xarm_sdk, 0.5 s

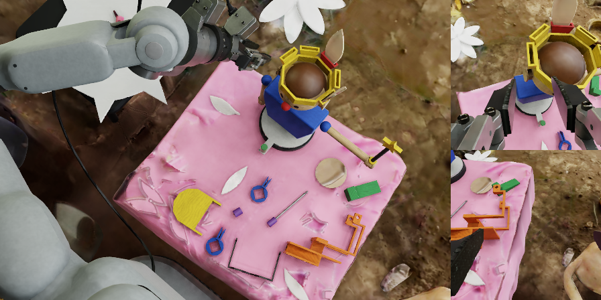R 292 -327 250, 76 23 -61, 28 -96 -2, 100. L 539 219 408, 58 -27 -77, -20 -96 19, 34. Camera 158 -1 1275, 20 16 -97, 64 -77 0
right.set_servo_cartesian([291.5, -326.9, 250.2, -177.7, -52.3, 14.3])
right.set_gripper_position(850)
left.set_servo_cartesian([538.6, 218.8, 408.3, 166.4, -38.0, -3.2])
left.set_gripper_position(286)

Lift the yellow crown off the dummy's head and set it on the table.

left.set_servo_cartesian([548.8, 215.1, 413.3, 167.6, -36.2, -4.0])
left.set_gripper_position(279)
